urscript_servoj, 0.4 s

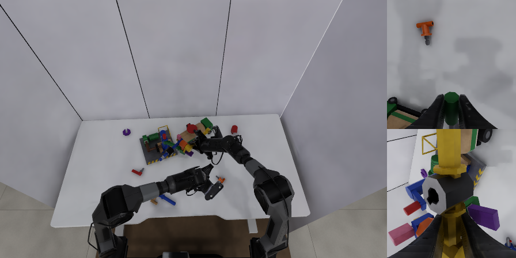R joints 25 108 -74 60 33 23, 403 -14 188, 36 68 -63, -51 -42 -75, 16. L joints -64 108 -86 21 57 65, 251 -51 163, 35 -12 -93, -63 70 -33, 13. Camera -105 -28 1071, 56 1 -83, 2 -100 -1
servoj([0.4431, 1.8768, -1.3002, 1.0510, 0.5702, 0.3945]) # right
rq_move(215) # right
servoj([-1.1175, 1.8777, -1.4962, 0.3590, 1.0030, 1.1292]) # left
rq_move(221) # left

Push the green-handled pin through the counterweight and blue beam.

rq_move(255) # right
servoj([-1.0838, 1.7329, -1.3497, 0.5622, 0.9589, 0.9221]) # left
rq_move(255) # left
